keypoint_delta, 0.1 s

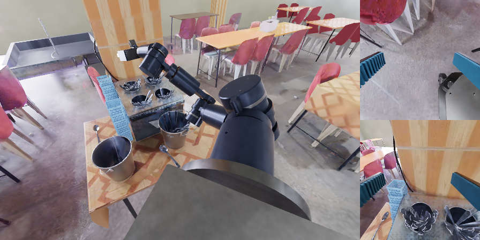R -270 285 823, -64 27 72, 76 4 65, 92. L -412 730 -353, -48 85 22, 41 0 91, 92. Base. Head -67 42. Camera 765, 0 67 74, 100 1 0

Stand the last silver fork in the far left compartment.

done
